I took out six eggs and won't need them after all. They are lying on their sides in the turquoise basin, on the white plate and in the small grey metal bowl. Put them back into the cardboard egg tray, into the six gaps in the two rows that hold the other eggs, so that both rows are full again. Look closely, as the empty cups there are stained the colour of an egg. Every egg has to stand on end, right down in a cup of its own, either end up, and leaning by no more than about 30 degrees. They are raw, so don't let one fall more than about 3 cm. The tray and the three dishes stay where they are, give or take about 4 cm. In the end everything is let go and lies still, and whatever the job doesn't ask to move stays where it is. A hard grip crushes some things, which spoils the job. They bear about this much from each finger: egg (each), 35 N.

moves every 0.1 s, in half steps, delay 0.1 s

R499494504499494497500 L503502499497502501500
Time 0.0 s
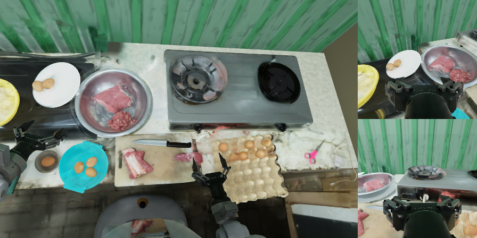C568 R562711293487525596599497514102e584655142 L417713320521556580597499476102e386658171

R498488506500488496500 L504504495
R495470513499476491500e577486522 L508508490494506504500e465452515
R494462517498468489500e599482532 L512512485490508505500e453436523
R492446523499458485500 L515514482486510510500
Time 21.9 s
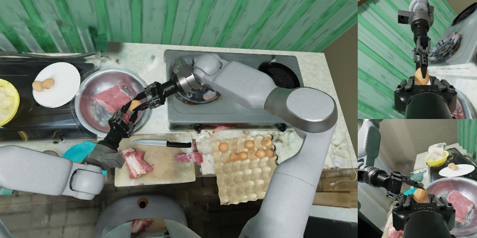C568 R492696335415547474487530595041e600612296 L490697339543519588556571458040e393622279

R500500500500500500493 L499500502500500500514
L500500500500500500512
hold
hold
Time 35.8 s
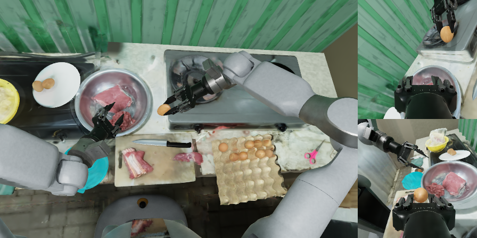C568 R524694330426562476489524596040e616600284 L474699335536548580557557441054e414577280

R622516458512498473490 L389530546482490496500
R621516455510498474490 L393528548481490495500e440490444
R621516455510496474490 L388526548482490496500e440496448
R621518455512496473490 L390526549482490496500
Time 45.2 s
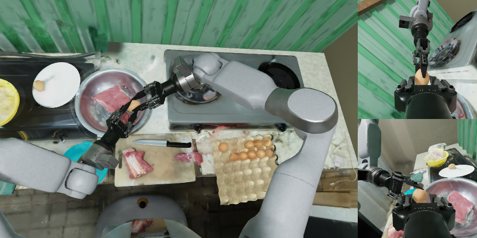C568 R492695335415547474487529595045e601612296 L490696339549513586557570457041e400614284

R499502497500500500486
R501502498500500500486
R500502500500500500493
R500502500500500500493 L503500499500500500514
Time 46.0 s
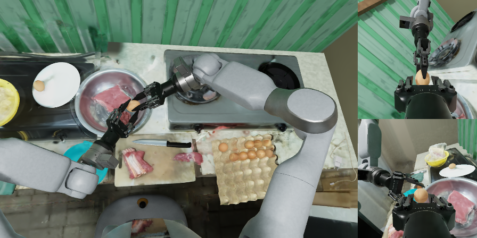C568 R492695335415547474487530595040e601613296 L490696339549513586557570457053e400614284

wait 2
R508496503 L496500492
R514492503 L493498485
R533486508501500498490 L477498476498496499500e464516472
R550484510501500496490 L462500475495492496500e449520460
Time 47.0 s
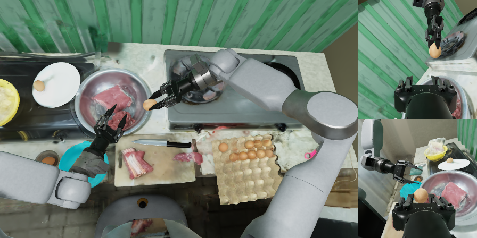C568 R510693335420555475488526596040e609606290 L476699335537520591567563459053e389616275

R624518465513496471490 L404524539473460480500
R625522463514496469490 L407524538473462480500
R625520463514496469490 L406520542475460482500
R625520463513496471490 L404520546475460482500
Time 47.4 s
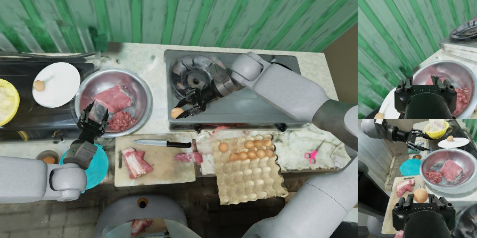C568 R536697329436574480491518598040e620596278 L455707340514536592584544470053e380615265

R624520465515498471490 L406518546475460482500
R625520463516498469490 L402520547477460483500
R623520462514496469490 L404520548477460483500
R620518463513496471490 L399522548475460482500
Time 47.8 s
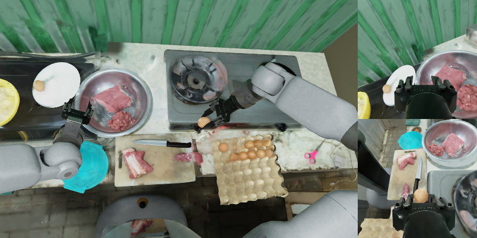C568 R562701322455588488491509599040e629591264 L436714345494554584595528488053e376613258

R622520464513498471490e547506419 L400518551477460483500
R623520462515498471490e546514415 L397518549477458483500
R614528463514496473490 L397520549475458482500
R608534467512496474490 L396518551476458485500
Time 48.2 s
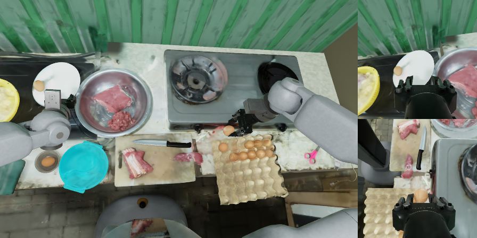C568 R588705316476597497489501599040e637591250 L418721350481572567598515512053e375611256

R597554474510498478490 L397520554476460485500
R588572481509500482490 L400524552476462485500
R568580484505500487490 L406528546481466489500
R552582492503500491490 L423532542486472491500
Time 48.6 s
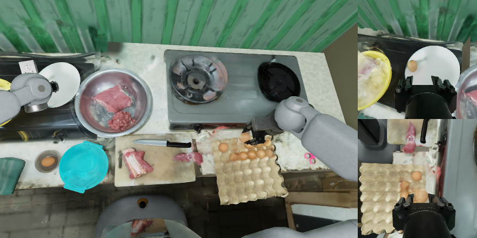C568 R607716312492600504487494599040e641595242 L400726357474586545593509536053e378611261

R538562495501500492490 L449530528491484495500
R526544493 L465522521496490499500
R513520500 L487512512
R506506502 L498504506
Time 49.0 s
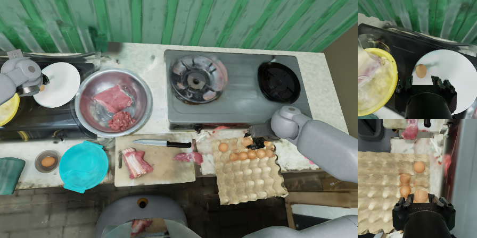C568 R613727311496600505487494599040e641597245 L392732362473589537589508546053e381613266

Re504506495
Re504506495
hold
hold
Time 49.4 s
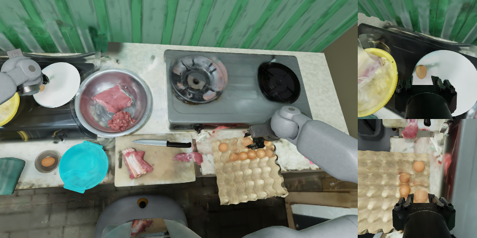C568 R613728312496600505486494599040e641598245 L391732362473589537588508546053e382614267

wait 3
R501514498 L495514509502500501500
R501528498 L490528515504500501500
R501538496 L483538517506498502500
R501540496 L480540518505498504500
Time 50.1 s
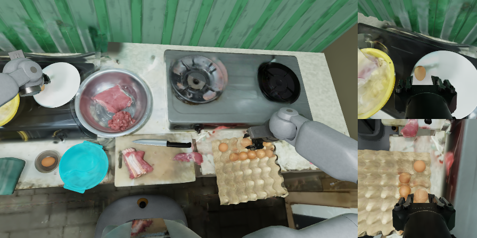C568 R614731311496600505487494599040e641599246 L391735365473588539588507546053e383615268

R501540498 L481538516
R498538499 L486534516e523504525
R499530502 L485524512e520496522
R500524500 L486518508
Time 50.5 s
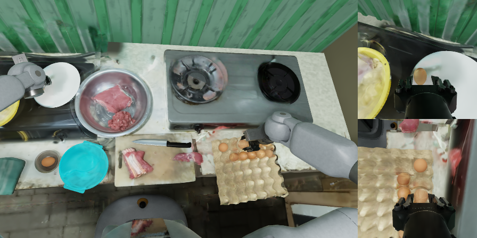C568 R614739311496600505487494599040e640601251 L389743367472587540588507547053e386618272

R499516502 L488510508
R497510501 L493510506
R497506501502500501514 L495506502500500500493
R497504501502500501510 L497504501500500500493
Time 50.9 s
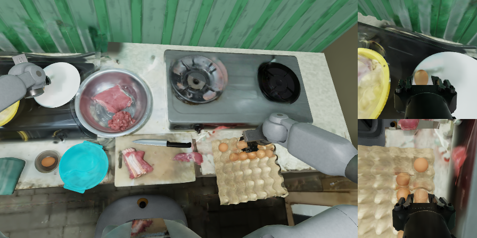C568 R614742311496600505487494599041e639603253 L387745369472587540588507547052e388618274

R498502499500500500507 L498502499500500500486e508490507
L498502499500500500486e508488507
L497496501501500503486
L499498502501500503486
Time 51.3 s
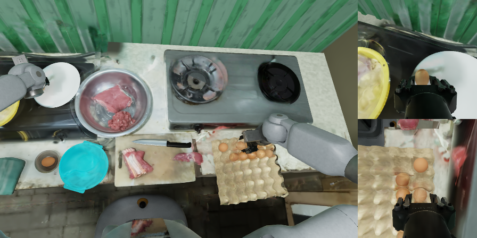C568 R614742311496600506487494599049e639603253 L387746369472587540588507547040e389618275

L500500500500500500493
L500500500500500500493
L499502497500500500493
hold
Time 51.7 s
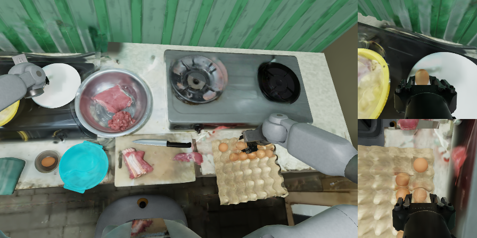C568 R614742311496600506487494599049e639603253 L387745369471587541588507547040e389617275

hold
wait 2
R500490500 L501492496
R500480500 L504482495
R497458501 L509462493
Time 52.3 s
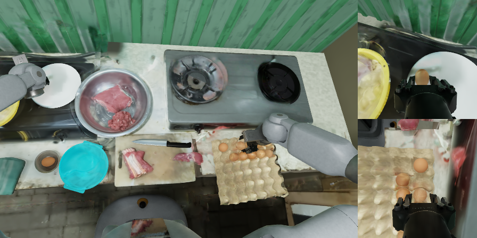C568 R614741311496600506487494599049e639602252 L387745369471587541588507547040e388616275

R496440499 L511446487502502501490
R485414501500500506500 L533434486509510505490
R476396502498500510500 L554436480512518507490
R459388508497500514506 L586450470517530511490
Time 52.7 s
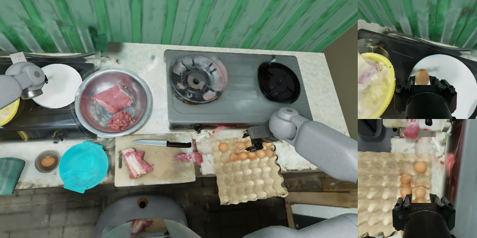C568 R612728310495600504487496599049e641599245 L391734366470584545590508544040e385611270

R446386508494502517506 L598456466522536515490
R428404516492502521507 L616466458522540515490
R412422525493502525500 L618466458524540515490
R397450530490502526500 L618466458526542516490
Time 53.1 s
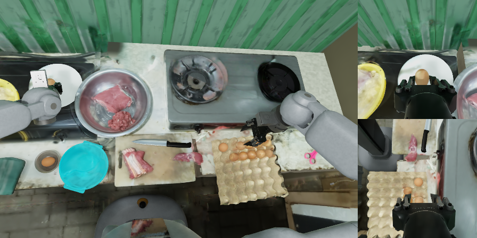C568 R599707312480598498490500599056e641594241 L408726362475572565597514522040e381607265

R385468534488502527500 L617466456526542516490
R380478537486502527500 L614466457526542516490
R379480539485502529500 L617466460525542518490
R377480540487502529500 L614470457525540518490
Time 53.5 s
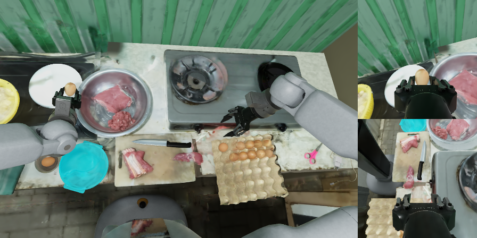C568 R575700318460591489491508599057e635591254 L429718356488554583597526497040e383607266

R377482538487504529500 L616468458525540518490
R375480537487504529500 L611468458523540517490e528516534
R377482538485504529500 L611466460526542516490e525520531
R375480539487502529500 L606468460526540516490
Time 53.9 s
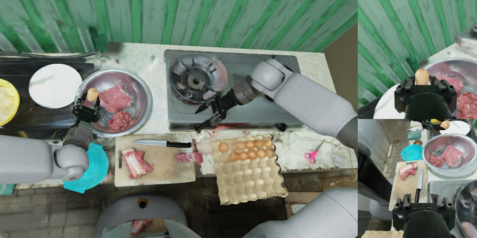C568 R549696325440578482492516598057e626594270 L451710350508537593588541476040e389609274

R375482539487502529500 L607470458525540518490
R374480536487504529500 L608466461527540519490
R375482537487504529500 L606468462525540518490e522524521
R389484534488502527500e451556552 L595470467523536517490e509524510
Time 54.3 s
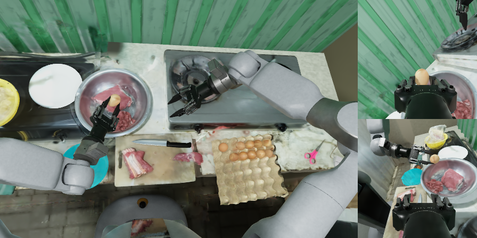C568 R522692332424561477490524596057e616601283 L474702344532521592571559462040e397611282

R403488530489502524500 L580470474521528512490
R433490524492502516500 L557476483516520508490
R456494516497502509500 L540484489511514506490
R481498510 L516492497505506504490e488510491
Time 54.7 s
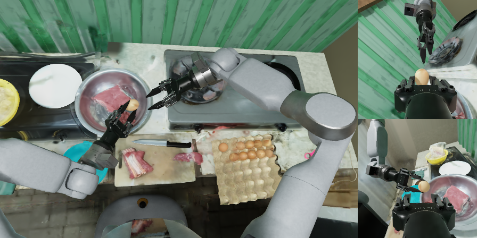C568 R505690336416548473487530594057e608610291 L489697339548514587558569457040e400614284

R496500505 L508492503e483510487
R503500503 L498494506
R503500503 L503494503
L503494503
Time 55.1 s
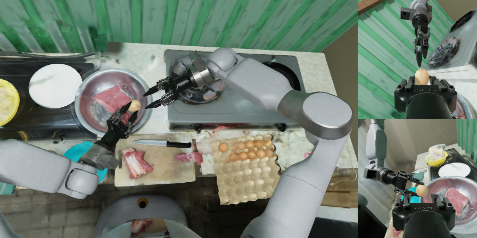C568 R503689337416547474487530595057e607611292 L490697339549514586556571457040e399615284

L503494503
L501494503
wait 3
R489506500
R479510499
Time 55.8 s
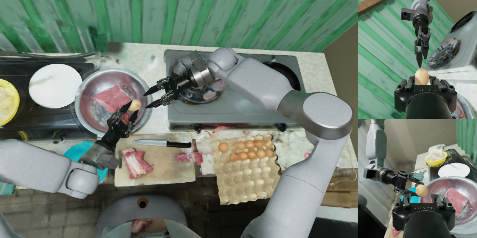C568 R503690337415547474487530595057e607611292 L490696339549513586556571457040e398615284

R470514493
R469514493
R467514490
R470514489
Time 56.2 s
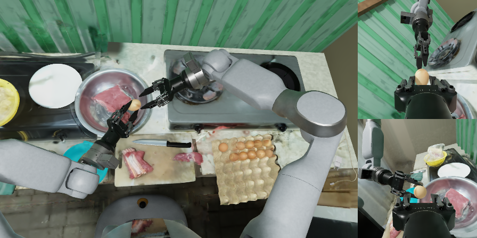C568 R498692337415547475488529595057e605612294 L490696339549513586557571457040e398615283

R474512488
R481508489
R486504491
R488502493
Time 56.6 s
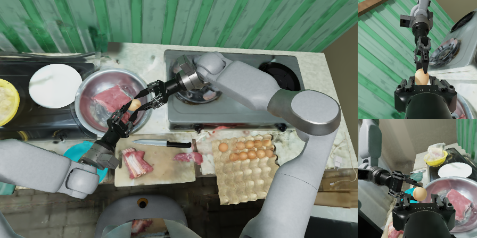C568 R495695336415547475488529595057e603614295 L490696339549513586557571457040e398615283

R489502494499498502493
R492500493499498502493
R495500496498500499486e492490504
R497498497500500500486e492488504
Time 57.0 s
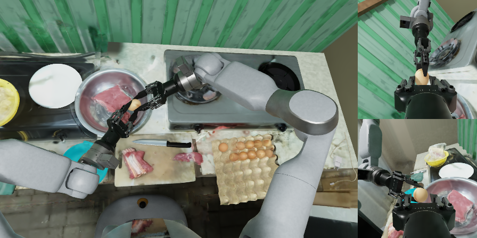C568 R493695335415546474487530595050e602614295 L490696339549513586557571457040e398615283

R499500497500498500486
R499500497500498500486
R499500497500500500486
R499500497500500500493
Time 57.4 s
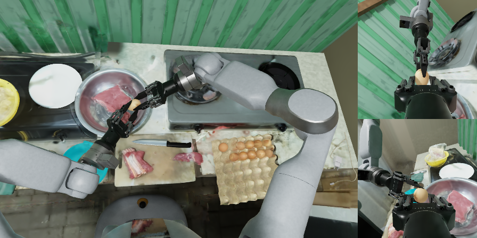C568 R493695335415546474487530595040e601613296 L490696339549513586556571457040e398615283

R501500498500500500493
R501502498500500500493
hold
L500500500501500498515
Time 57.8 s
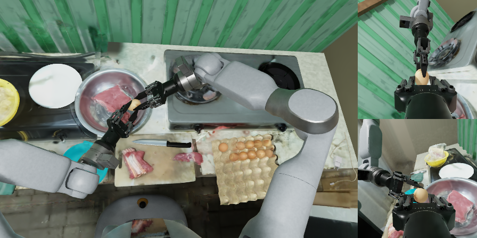C568 R493695335415546474487529595040e601613296 L490696339549513586556571457040e398615283

L500500500501500498515
L500502500500500500512
hold
hold
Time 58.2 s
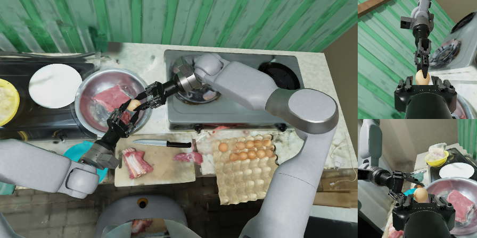C568 R493695335415546474487530595040e601613296 L491695339549512586557570458053e398615283

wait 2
R507494505 L495500492
R512490507 L491498484
R535486509501500498490 L475504469496500500500
R553484511502500494490 L462508458493500502500e448500455
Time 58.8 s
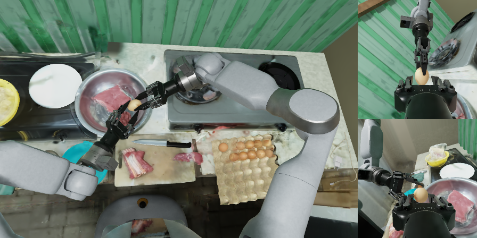C568 R495694335415546473486530595040e602612295 L489696337549513586557570457053e396615282

R580490504505500487490 L437526451485502505500e428488431
R595496492509498482490 L419544449478502507500
R613506476512498474490 L401558455473500509500
R622516464514498467490 L394568459469502510500
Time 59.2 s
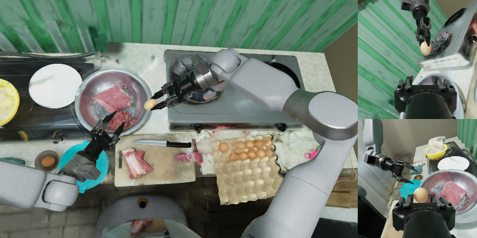C568 R511693335421557475488526596040e609605289 L475703327550525583553567448053e384611269

R626520459515496465490 L389570461466502511500e446444403
R625520457515494465490 L383572463468502512500e460448413
R626520459517496466490 L385570466468500512500
R625520457516496468490 L382574467468502512500
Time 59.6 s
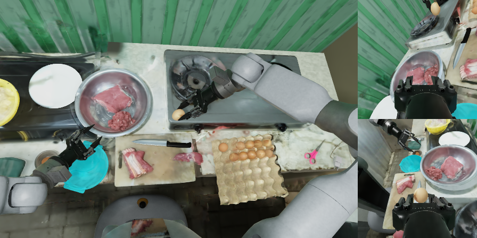C568 R538698328440577481491517598040e620594277 L454719318549548573547555431053e376599253

R624520454514496467490 L385572466470502512500
R623522456514498467490 L378574468469502514500e510468497
R623520456517498466490e549490418 L383574465467504514500e508480501
R624522454517496466490e548498417 L379572470467502514500
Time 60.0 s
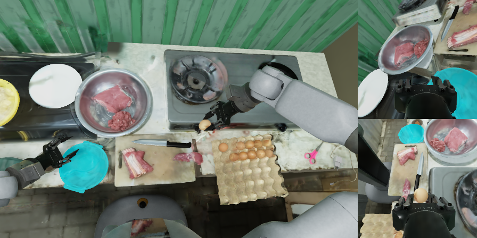C568 R564702320462592490491507599040e629588263 L431736308546568557542540419053e377592252

R614526457516496469490 L380572468467502514500
R613534461513498471490 L378574466469504514500
R601554469512498474490 L382576467469504514500
R589570478510498478490 L385576470470504512500e494542515
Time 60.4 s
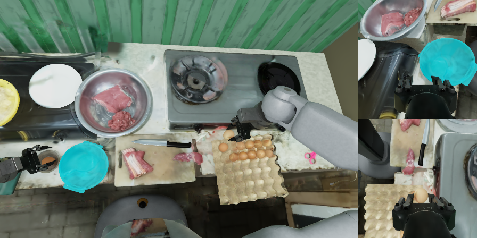C568 R588708313485599501488497599040e637589249 L408751299540583538538522410053e379593256

R570580483506500485490 L409570481475504510500e491550512
R555584490502500490490 L425566489481500510500
R541566494501500492490 L460550498489500507500
R529544496500502494490 L480536501
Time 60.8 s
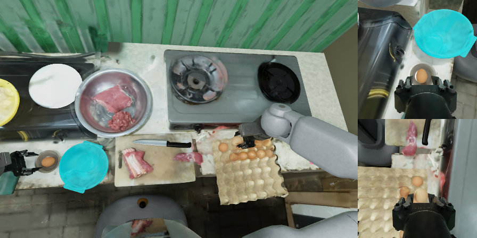C568 R601723310494600506486494599040e638593248 L392765294535591522535509407053e379601259

R513520499 L496516505
R508506501 L499504504
R503500503 L500498504
R503498503
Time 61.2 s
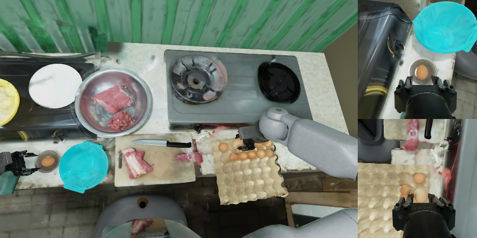C568 R603727310496600505486494599040e638594250 L390768294534592521535508407053e379605261

R503498503
R503500503
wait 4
R500516500 L506514502498502499500
R501530498 L509528503498504499500
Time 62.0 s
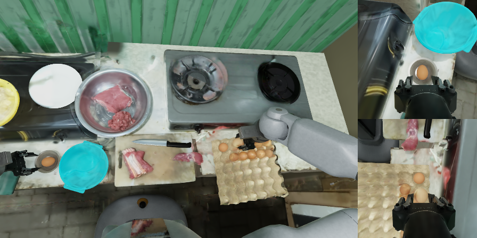C568 R603728310497600506486494599040e638594251 L390769294535591521535508407053e379605261

R500542494 L513536505500506500500
R500544496 L511538506500506500500
R500542496 L512538507
R499540497 L510536508
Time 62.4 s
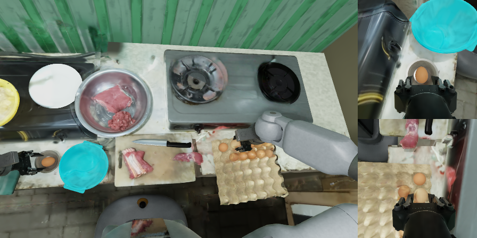C568 R603735310497600506487494599040e637597255 L393776295536591519531507405053e381611265

R498532499 L509528505
R498524499 L505522504
R500516500 L503516503
R498512499 L503510503
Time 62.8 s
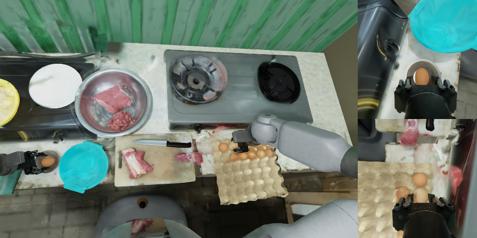C568 R603741310497600506487494599040e636600259 L395781296536591519531507405053e382616267

R498508499499498502514 L501506503500500500493e496506494
R498504499499498502510 L501504503500500500493e496506494
R500502500500500500507 L498504499500498500486
L498504495500498500486
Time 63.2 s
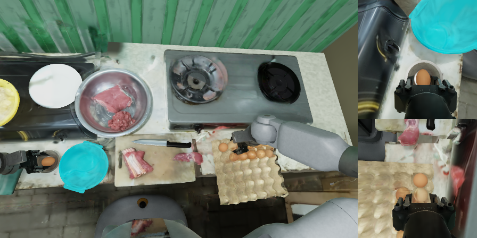C568 R603742310496600506486494599049e636600259 L396782297536591519531507405047e382618268

L497502497500500500486
L496500499500500500486
L496502499500500500493
L499502497500500500493
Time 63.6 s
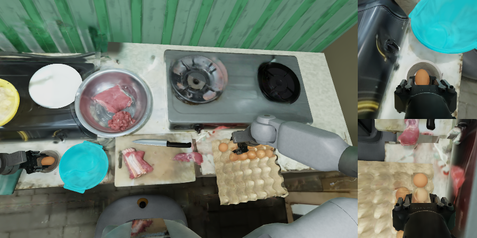C568 R603742310497600506486494599049e636600260 L395782297536591519531507405040e382618267

L499500497500500500493
hold
R500490500 L497492497
R500482500 L497482497
R498462499 L494460498
